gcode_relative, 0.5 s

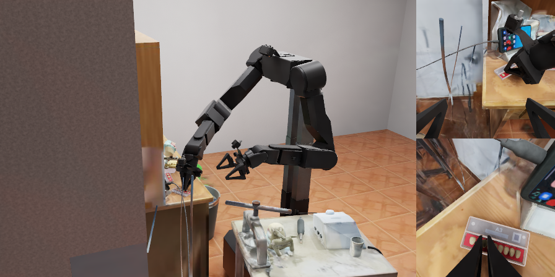R 549 171 21, 41 45 -79, 74 -68 0, 6. L 404 244 103, 94 -3 -35, -3 -100 1, 99. Camera 1017 1669 815, -34 -88 -34, -93 36 0

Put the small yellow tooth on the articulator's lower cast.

T1 G91 G1 X-4.8 Y-2.8 Z62.7 A-0.5 B-0.2 C0.4 S2.0
